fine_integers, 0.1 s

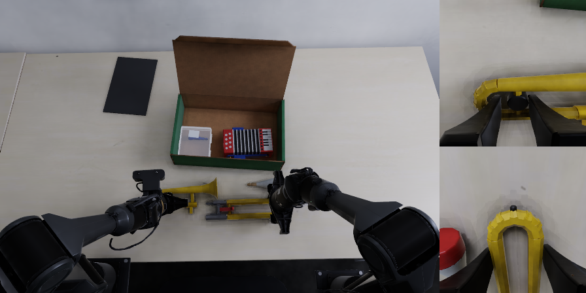R 208 -133 16, -2 15 -99, -100 -8 0, 55. L 210 182 23, 33 4 -94, 10 -99 0, 30. Camera 9 -2 911, 39 3 -92, 5 -100 -1
20805,-13301,1627,-22340,20535,1789,5498,20997,18180,2278,-30743,-1606,-5211,3021

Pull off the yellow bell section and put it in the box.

20849,-13301,2334,-22215,20526,1746,1442,21015,18146,2279,-30761,-1563,-5217,0
